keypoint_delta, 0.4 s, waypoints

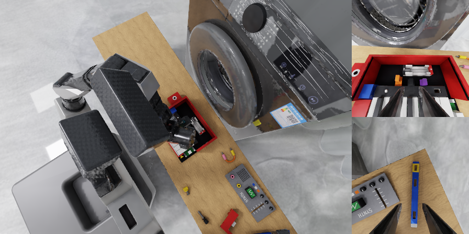R 378 749 -306, 1 100 0, 14 0 -99, 32. L 40 743 134, 43 86 28, 56 -1 -83, 20. Camera 1167, 0 97 23, 100 0 0

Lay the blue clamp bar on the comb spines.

R510511490498500506498500497 L500500500503500496498500504
